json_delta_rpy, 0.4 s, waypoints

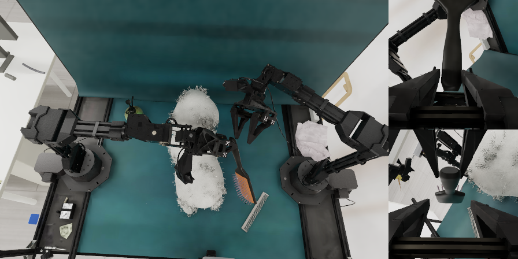R 31 -135 368, -84 32 -43, 54 48 -69, 50. L 1 -95 374, 10 -86 -50, 51 47 -72, 22. Camera -256 8 1010, 43 1 -90, 5 -100 2

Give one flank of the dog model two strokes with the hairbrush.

{"right": {"position": {"x": -21.4, "y": 5.1, "z": -8.6}, "rotation": {"roll": 0.1, "pitch": -0.2, "yaw": -0.4}, "grip": 0.88}, "left": {"position": {"x": -0.4, "y": 0.8, "z": 0.8}, "rotation": {"roll": -0.3, "pitch": 0.0, "yaw": 0.0}, "grip": 0.00}}
